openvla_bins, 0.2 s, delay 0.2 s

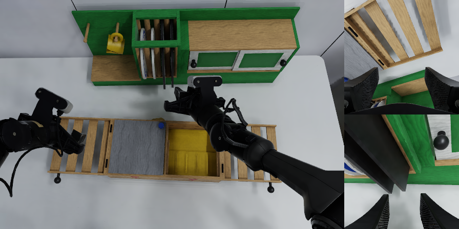R 31 -64 721, -39 -51 77, 91 -8 41, 31. L -257 41 665, 18 1 98, -88 -44 16, 70. Camera 799, 0 -35 -94

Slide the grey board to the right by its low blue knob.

117 143 122 88 145 118 78 128 128 128 128 128 128 178
